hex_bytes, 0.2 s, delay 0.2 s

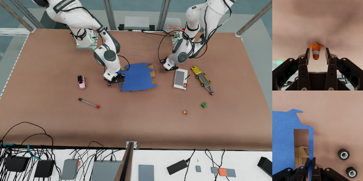R -152 850 379, -1 100 -1, -99 -1 -14, 9. L 287 908 619, -10 86 49, -98 -1 -18, 42. Camera 932, 1 95 32, 100 -1 0

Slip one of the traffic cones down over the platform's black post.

86F7C08028097F76ABFFD8008008007F67F9804FFF
